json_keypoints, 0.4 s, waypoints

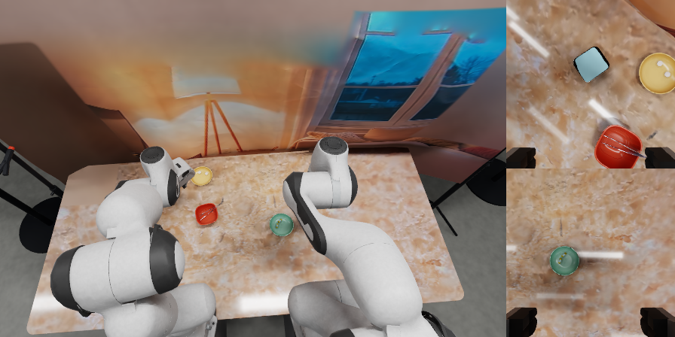R 329 -221 315, -2 1 -100, 2 -100 -1, 78. L 418 273 206, 4 2 -100, 67 -75 1, 78. Camera -99 -12 1235, 51 -1 -86, -5 -100 -2
{"right": {"points": [330.9, -222.6, 434.8, 327.8, -172.4, 315.4, 329.4, -270.3, 314.3]}, "left": {"points": [412.9, 270.4, 325.7, 450.6, 236.1, 206.5, 385.3, 309.1, 205.1]}}

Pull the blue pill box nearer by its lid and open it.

{"left": {"points": [471.0, 297.4, 246.5, 519.4, 285.0, 126.9, 429.4, 323.9, 126.6]}}
